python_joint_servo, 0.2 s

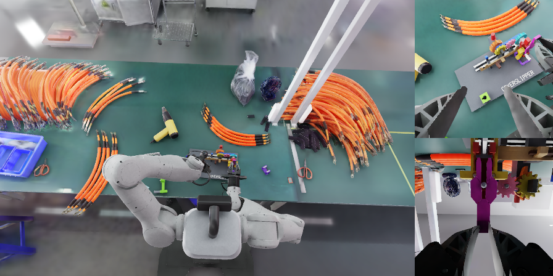R joints -81 -44 21 -111 -157 18 69, 421 -138 153, 100 -5 1, 5 100 0, 17. L joints -60 -64 54 -136 -152 10 34, 370 56 270, 51 -16 -85, -52 -84 -16, 58. Camera -104 26 1395, 48 0 -88, 3 -100 1
right.servo_j([-1.422, -0.763, 0.373, -1.943, -2.734, 0.317, 1.196])
right.gripper.move(0.017)
left.servo_j([-1.042, -1.115, 0.941, -2.378, -2.657, 0.170, 0.592])
left.gripper.move(0.058)

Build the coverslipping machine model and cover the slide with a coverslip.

right.servo_j([-1.425, -0.769, 0.369, -1.928, -2.737, 0.329, 1.194])
right.gripper.move(0.000)
left.gripper.move(0.059)
